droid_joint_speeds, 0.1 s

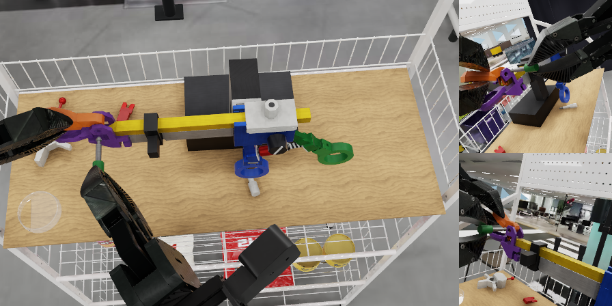R joints -29 -12 82 -104 -92 -49 -34, 475 164 230, 87 48 -14, 0 -28 -96, 11. L joints -33 61 -32 -85 -54 -52 2, 540 209 244, 50 -79 -35, 12 46 -88, 13. Camera 239 38 774, 43 -3 -90, -8 -100 0

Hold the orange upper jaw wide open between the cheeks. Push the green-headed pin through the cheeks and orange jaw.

[-0.01, 0.10, -0.01, 0.15, 0.01, -0.05, 0.01, 1.00, 0.01, -0.01, -0.01, 0.01, -0.04, 0.01, 0.03, 1.00]
